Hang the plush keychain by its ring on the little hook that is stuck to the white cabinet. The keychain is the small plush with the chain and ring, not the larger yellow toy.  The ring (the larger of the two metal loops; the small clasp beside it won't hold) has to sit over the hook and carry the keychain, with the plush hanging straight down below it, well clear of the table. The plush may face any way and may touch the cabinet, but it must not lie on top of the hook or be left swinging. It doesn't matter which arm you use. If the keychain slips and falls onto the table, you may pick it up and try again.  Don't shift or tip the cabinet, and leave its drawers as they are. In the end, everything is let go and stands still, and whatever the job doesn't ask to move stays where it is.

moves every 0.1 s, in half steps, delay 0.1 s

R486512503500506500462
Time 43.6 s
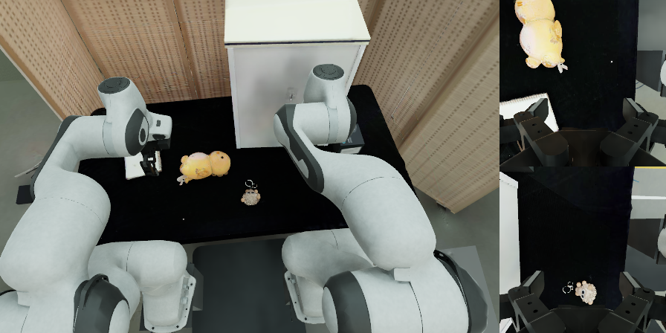C560 R541697377500600499508499400085e550613259 L422698370500600498504498400085e425613253

R471526507500510500462
R441552512500528500463
R412580517500542500479
R393606522496558500495
R383618523496568500500
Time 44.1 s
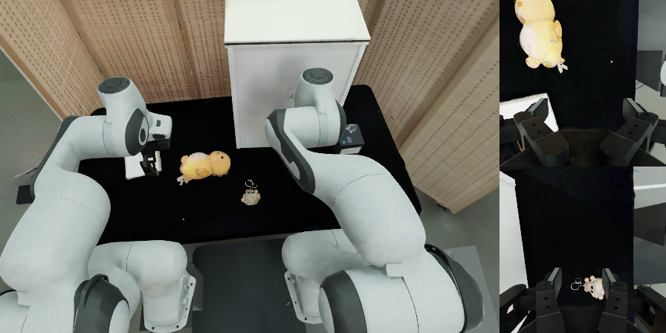C560 R534701379500600502494502400047e548612262 L422698370500600498504498400085e425613253

R385620525494576501500
R389616525494578503500
R393614526494580503500
R397614526496582504500
R395622530496582504500
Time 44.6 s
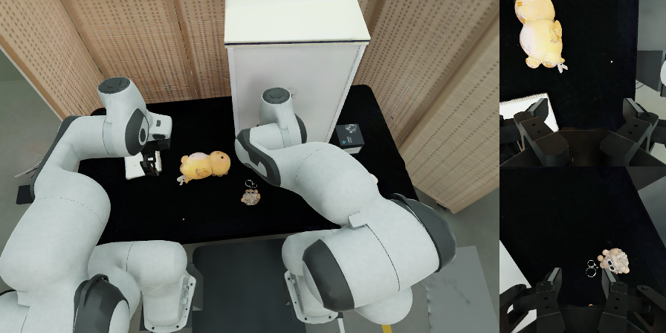C560 R513720382501600502449503414047e542607278 L422698370500600498504498400085e425613253

R388630533496582504500
R401640530493566505500
R417650530491548505500
R445646525491528505500
R468640519491516505500
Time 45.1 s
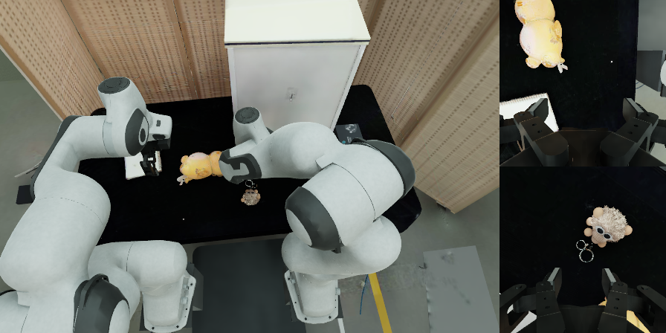C560 R496742386502600504418504442047e537606302 L422698370500600498504498400085e425613253

R483600512491510505500
R489560511493506505500
R495526512
R497508512
R499502510
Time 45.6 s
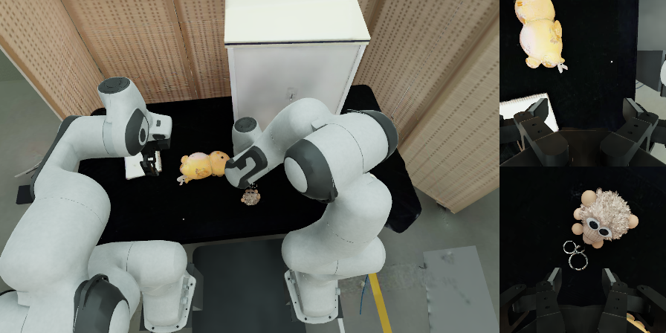C560 R493756387499600499415499447047e538610323 L422698370500600498504498400085e425613253

R501504506
R502506502
R502506502
R502506500
R500506500
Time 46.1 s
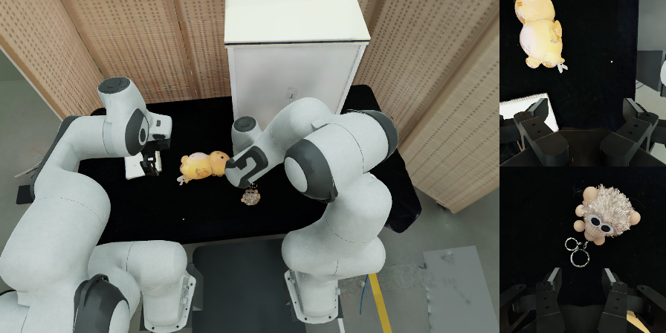C560 R493756388500600500415500447047e538610323 L422698370500600498504498400085e425613253

R498506500
R498506500
R498504500
hold
hold
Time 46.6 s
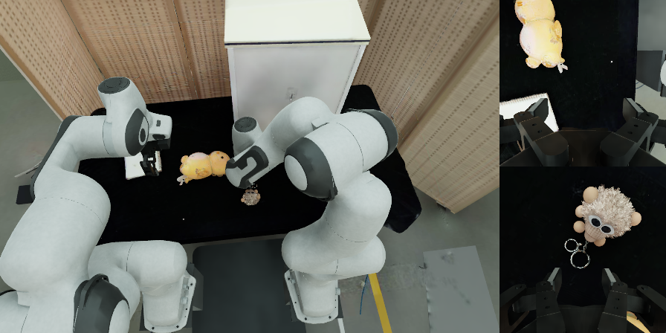C560 R493757387500600500415500447047e538610323 L422698370500600498504498400085e425613253

hold
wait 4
R502510498500498498500
R504522496500496498500
R505540494500492500500
R503554492498492502500
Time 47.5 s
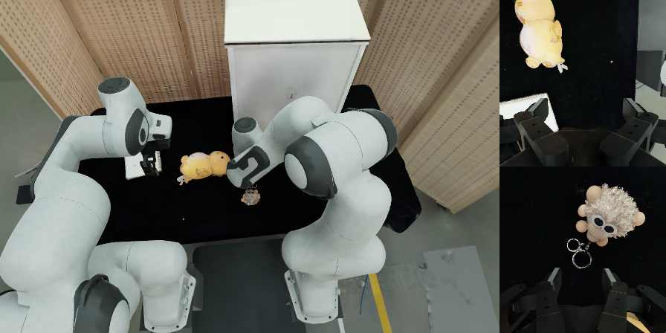C560 R494758388501600501416501446047e539611325 L422698370500600498504498400085e425613253

R501558490498494502500
R499556490
R495544491
R494532495
R492520499
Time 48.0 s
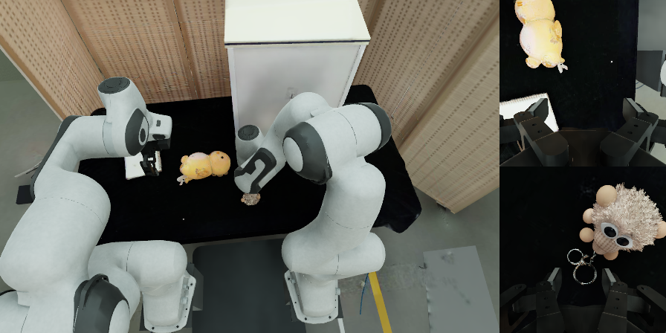C560 R495767387500600499418500443047e539614333 L422698370500600498504498400085e425613253

R494514501
R492506501
R492504501
R492502501
R492502501
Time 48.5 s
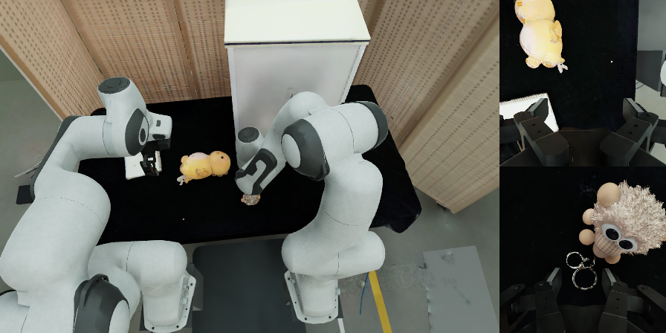C560 R495769387500600499418500443047e539616336 L422698370500600498504498400085e425613253

R492502501
R492502501
R492502501
R492502501
R492500501500498500460
R492498501500498500460
R492498501500498500460
R497496494500500500468
R497488490500500500472
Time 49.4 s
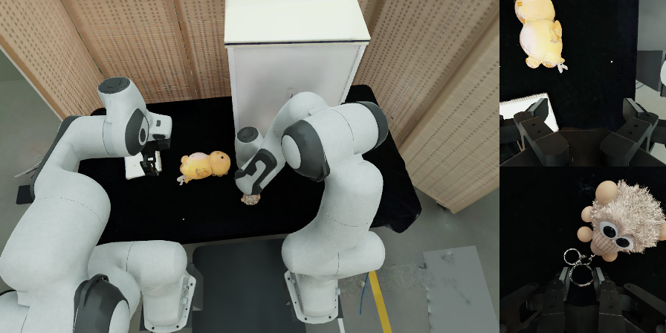C560 R495769387500600500418500442028e539615335 L422698370500600498504498400085e425613253

R499480488500500500472
R504456482500500500472
R510434479
R522404476506500503490
R537380473512498501490
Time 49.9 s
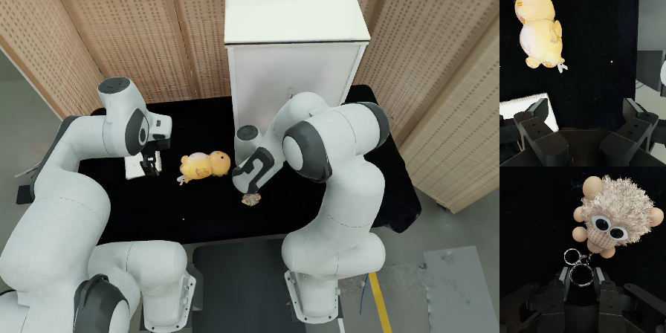C560 R493767386498600499418497443028e539615334 L422698370500600498504498400085e425613253

R553366475522498502490
R564362478528498503490
R572364485532498505490
R569368489533498507490
R561382492527498507490
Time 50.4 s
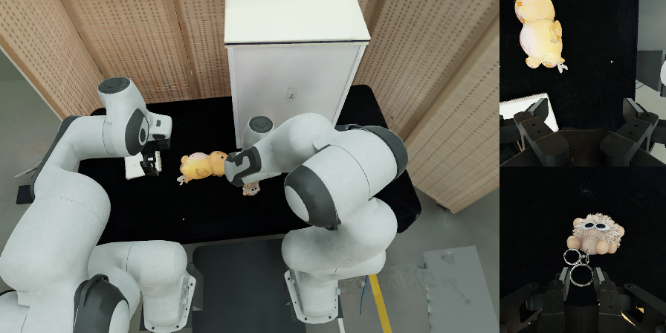C560 R497746388489599510417496444028e537606307 L422698370500600498504498400085e425613253

R551396491522498506490
R534428483514498505490
R520456478508498503490
R511480473
R507490471
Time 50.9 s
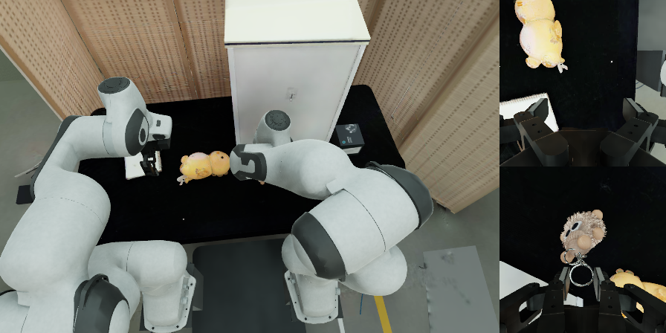C560 R504732391486597521417500444028e539606288 L422698370500600498504498400085e425613253

R505494472
R505492474
R504488478
R505486486
R505484492
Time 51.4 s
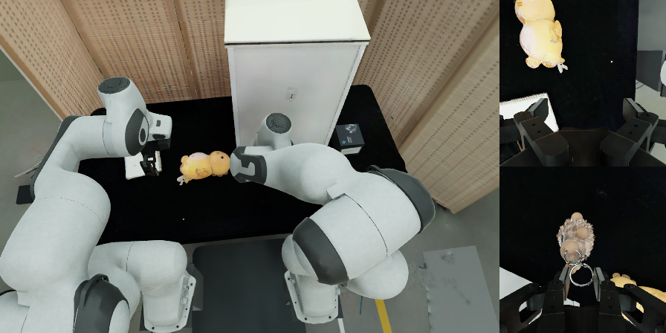C560 R504732388486597520418499443028e539606286 L422698370500600498504498400085e425613253

R504488498
R502494500
hold
R498506504
R498506504
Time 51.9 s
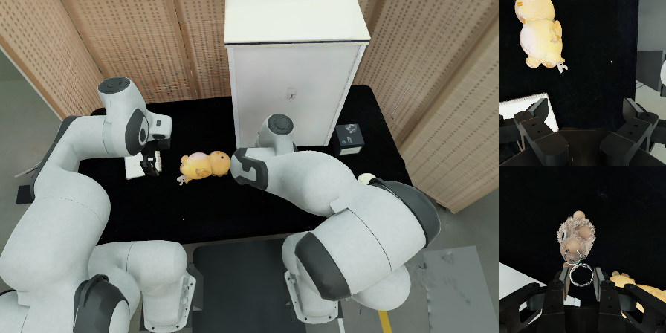C560 R505730387486597522418501443028e540606281 L422698370500600498504498400085e425613253

R498506504
R498506504
R498506504
R498506504
R498506504
R498506504
R498506504
R498506504
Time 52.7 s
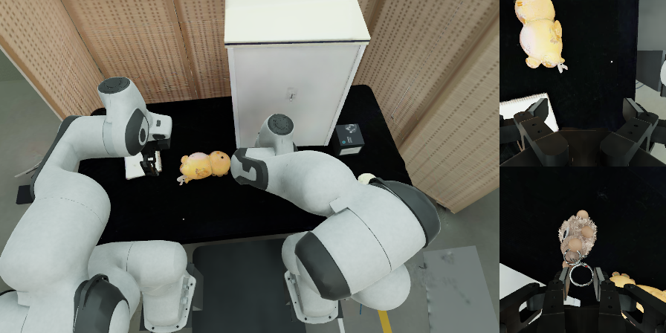C560 R505730387486597521418501443028e540606281 L422698370500600498504498400085e425613253

R495502506
R495500506
R495498508
R497496508
R497496506
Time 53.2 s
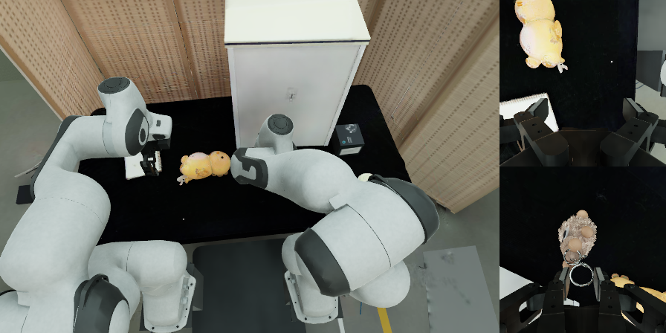C560 R504731387486597520418500443028e540606282 L422698370500600498504498400085e425613253

R500498504
hold
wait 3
R506488505502502500490
R507476507502504502490
R515450516506510503490
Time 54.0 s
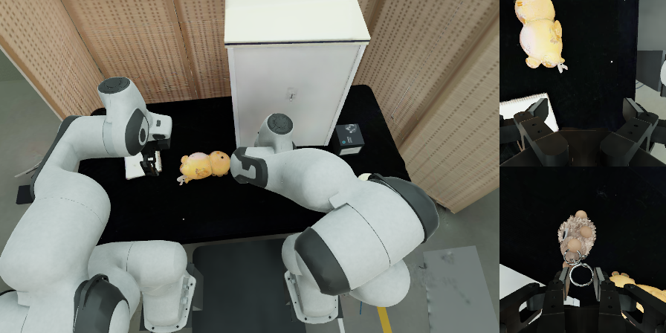C560 R504730388485597521418500443028e540606282 L422698370500600498504498400085e425613253

R520428518508514505490
R528400521511524507490
R534376519515532508490
R538354518521542508490
R541342514525548509490
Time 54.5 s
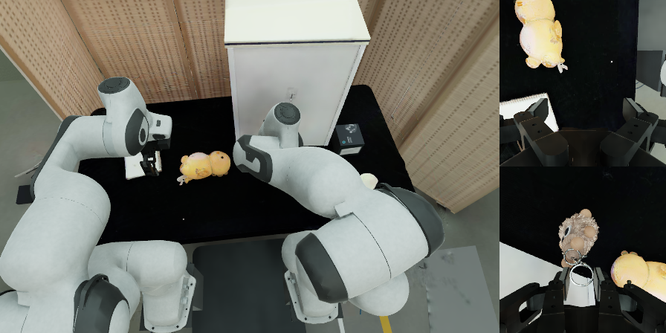C560 R506721394483595527413499450028e540607279 L422698370500600498504498400085e425613253

R547340515527552507490
R551342515528554505490
R558352520528554501490
R566360527526552499490
R575392536520544496490
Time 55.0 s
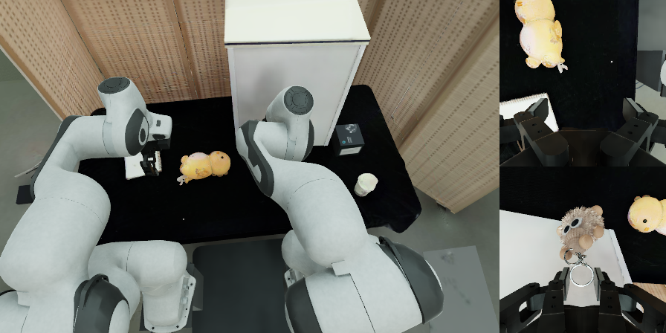C560 R514691404488586549402497480028e535614261 L422698370500600498504498400085e425613253

R582418542515536495490
R580452542507524495490
R574474541502514496490
R545490529498508496490
R522498518e494492522
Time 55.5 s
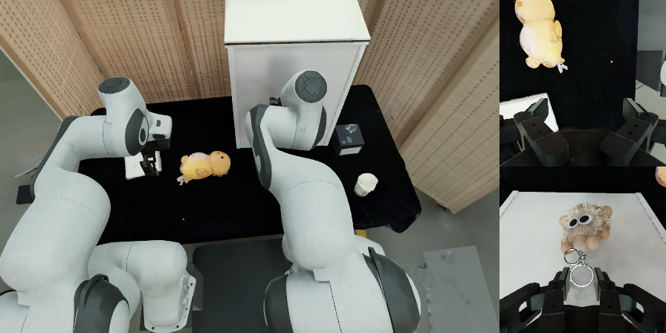C560 R528678412498582558400499498028e528615260 L422698370500600498504498400085e425613253

R505500509
hold
R498496498
R498496498
R500498496
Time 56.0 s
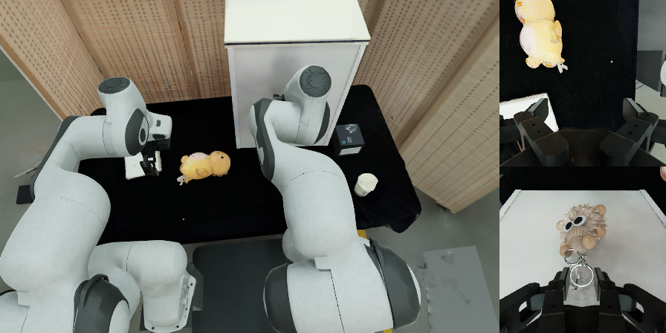C560 R530678415498582557400498498028e528614263 L422698370500600498504498400085e425613253

R502498496
R502498496
R502498496
R503498494
R501498494
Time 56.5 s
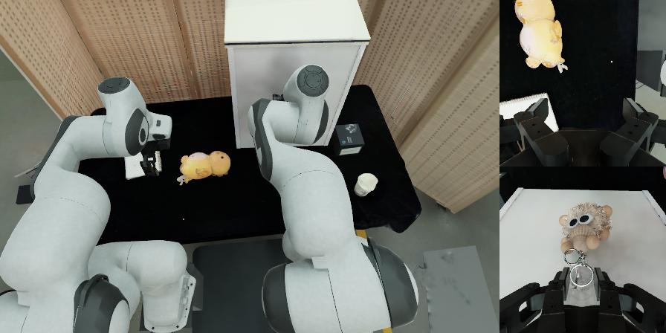C560 R530678415499582557400501498028e528614263 L422698370500600498504498400085e425613253

R501498494
R501498494
R501498494
R500498496
R500498496
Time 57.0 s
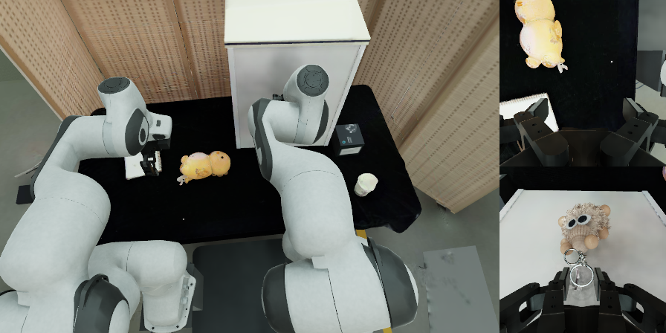C560 R530678415499582557400500498028e528614263 L422698370500600498504498400085e425613253

R500498496
R500498496
R500498496
hold
hold
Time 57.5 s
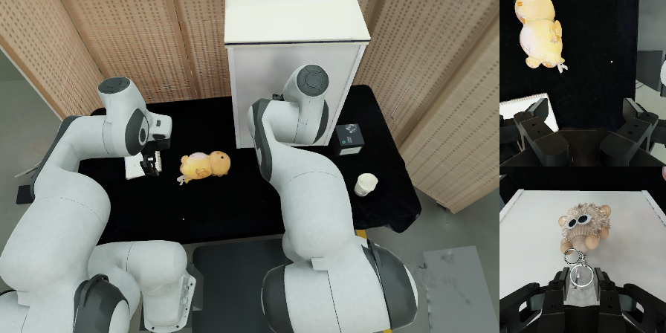C560 R530678414499582557400500498028e528614263 L422698370500600498504498400085e425613253

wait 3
R503504506
R507506515
R508508521
R509510527
R507514531
R503516534
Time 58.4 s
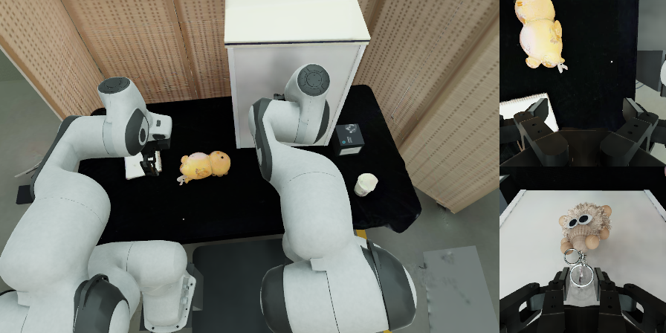C560 R531678414500582557400501499028e527614263 L422698370500600498504498400085e425613253

R498520538
R496522540
R496518538
R495514534
R495510532
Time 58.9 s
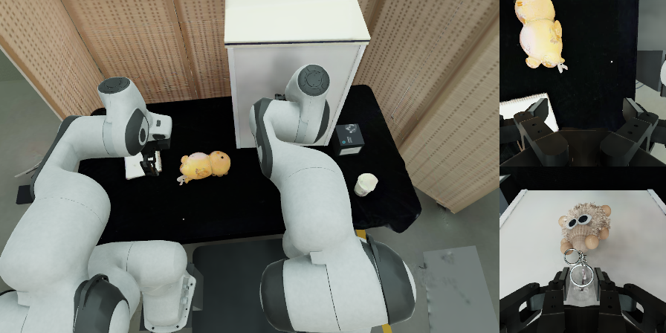C560 R532679416501582557400501500028e527614265 L422698370500600498504498400085e425613253

R495508530
R495506530
R495508526
R496510522
R499508514
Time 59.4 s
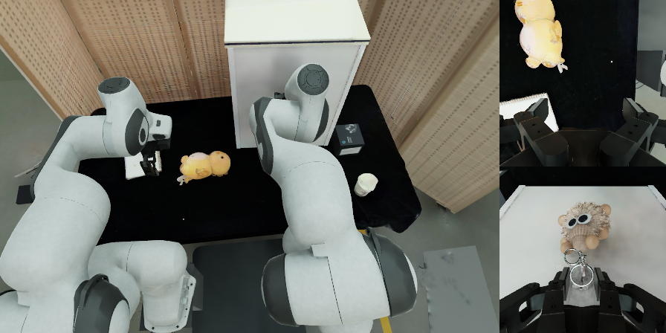C560 R532680418500582557400501499028e528613267 L422698370500600498504498400085e425613253

R499504508
R497502508
R497502508
R497500508
R497500508
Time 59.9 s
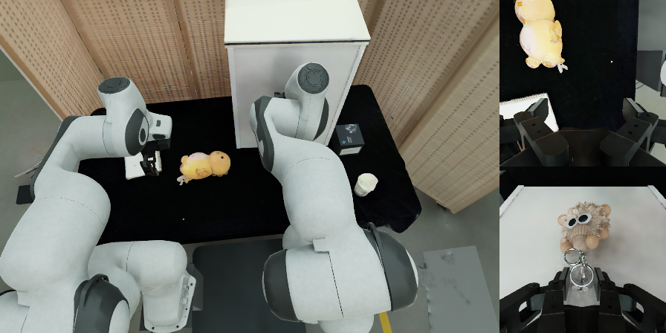C560 R532681419500582557400500499028e528612268 L422698370500600498504498400085e425613253

R497500506
R497500506
R498506504
R498510502
R498514500
R498520500
R498526500
R498530500
R498530500
R498530500
R498524500
R496520500
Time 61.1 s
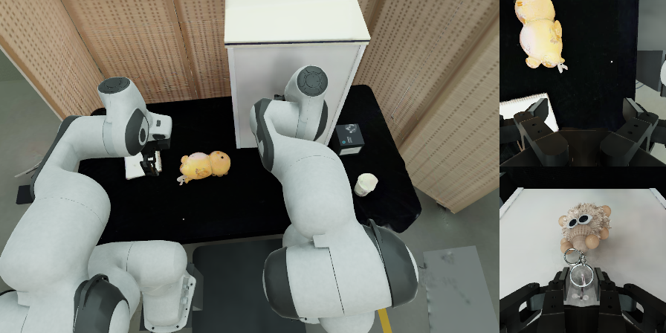C560 R532684419500583556400501499028e528612269 L422698370500600498504498400085e425613253

R496514500
R496512500
R496512500
R496512498
R496512498
R496512498
R496512498502498502527
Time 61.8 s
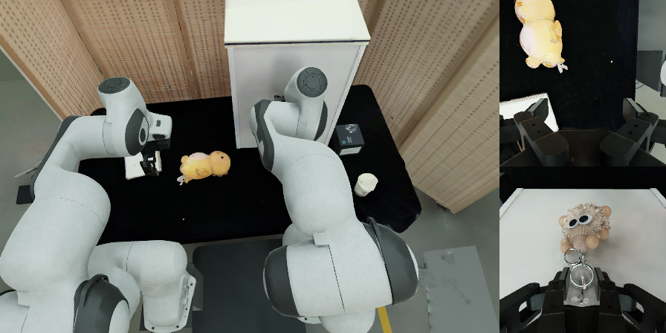C560 R532684419500583556400501499028e529611270 L422698370500600498504498400085e425613253

R496510498502498502527
R496510498502498502527
R496512496502498502520
R495510493500498502507
R495506489
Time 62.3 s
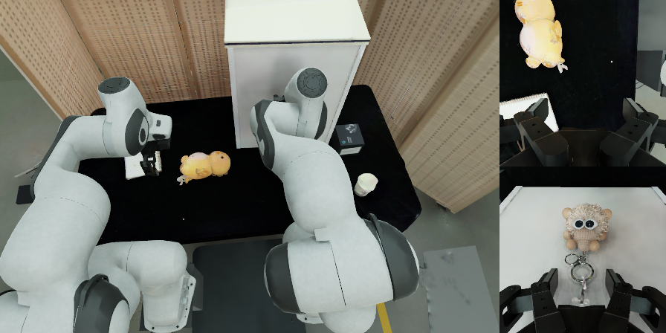C560 R532685420500582557400501499055e529611271 L422698370500600498504498400085e425613253

R497502490
R499498492
R503496492
R505494494
R505494494
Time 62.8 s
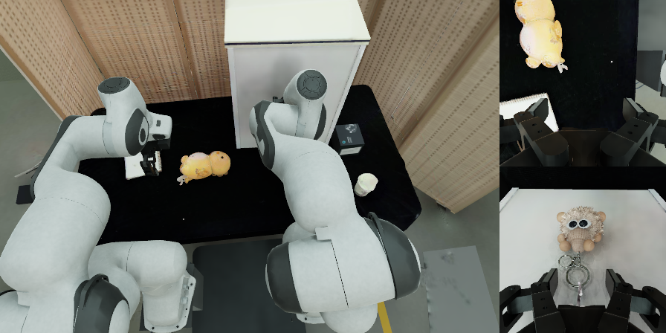C560 R531686419499582557400500498055e529611271 L422698370500600498504498400085e425613253

R505494494
R504484482
R503474470
R501456446
R501442424
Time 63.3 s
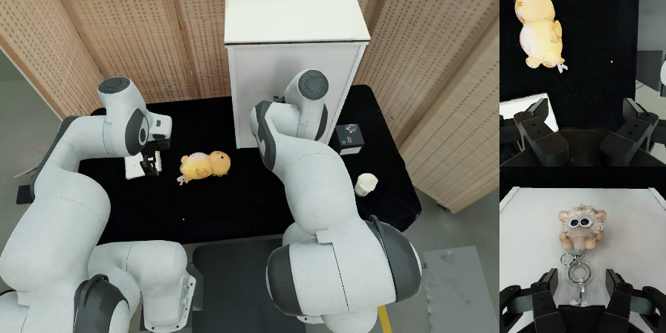C560 R531685419499582557400499498055e530611270 L422698370500600498504498400085e425613253

R501432410
R502428402
R504448422
R505472448
R505494470
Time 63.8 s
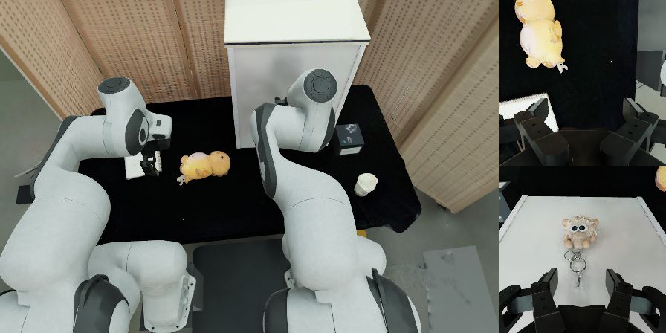C560 R531673406498582558400499497055e528619254 L422698370500600498504498400085e425613253

R505508486
R503510494
R502506496
hold
hold
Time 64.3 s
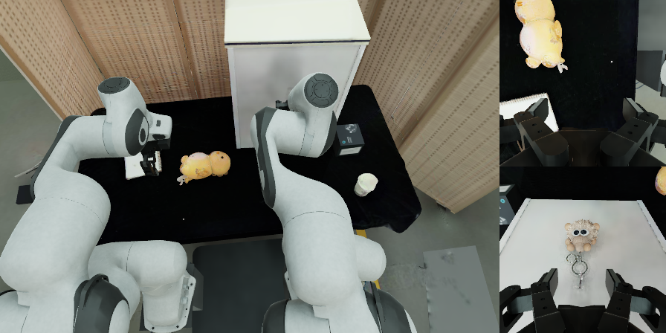C560 R531673404499582558400500498055e527622250 L422698370500600498504498400085e425613253

hold
hold
R502496502
R502496502
R502496502
R502496502
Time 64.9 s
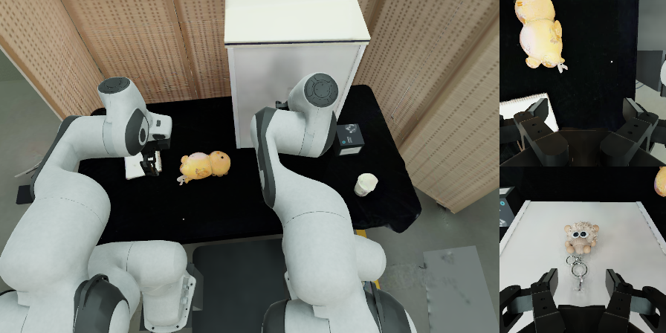C560 R531674403498582557400499498055e527622250 L422698370500600498504498400085e425613253

R502496502
hold
hold
hold
hold
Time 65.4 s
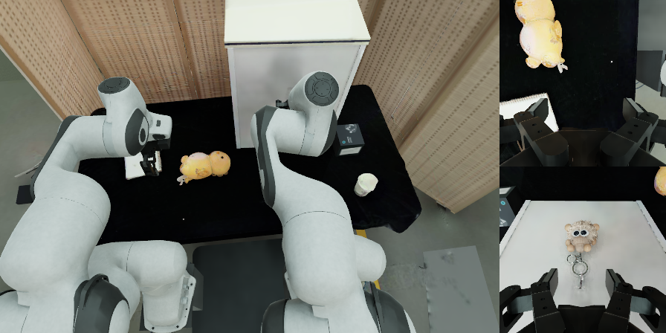C560 R532673403499582557400499499055e527622250 L422698370500600498504498400085e425613253

hold
hold
hold
hold
hold
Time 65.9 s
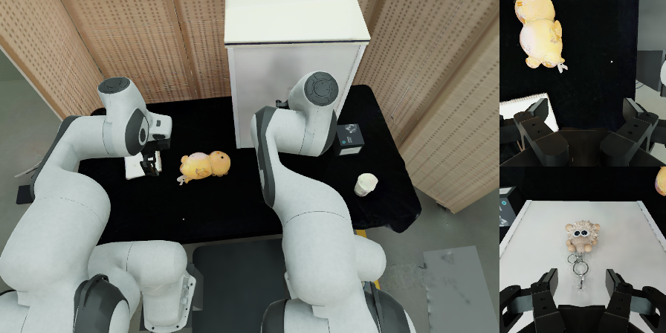C560 R532673403499582557400500499055e527622250 L422698370500600498504498400085e425613253

hold
hold
hold
hold
hold
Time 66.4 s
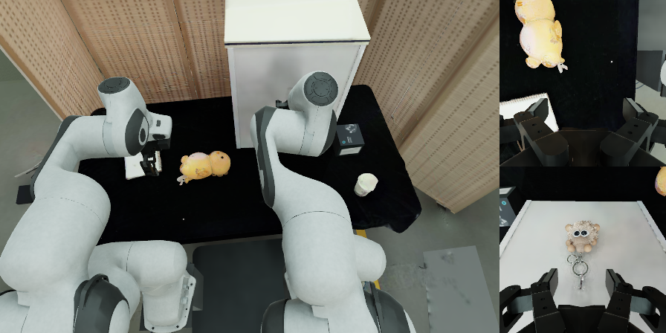C560 R532673403499582557400500498055e527622250 L422698370500600498504498400085e425613253

hold
hold
hold
hold
hold
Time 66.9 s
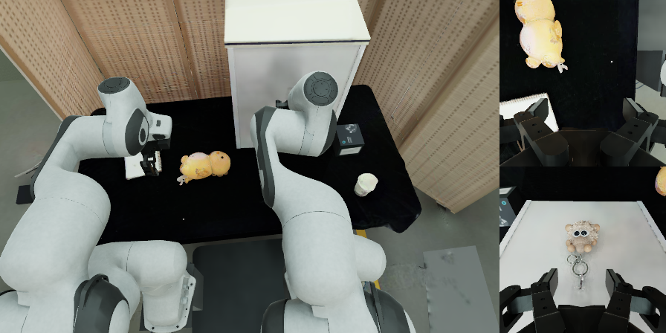C560 R532673403499582557400500498055e527622250 L422698370500600498504498400085e425613253

done
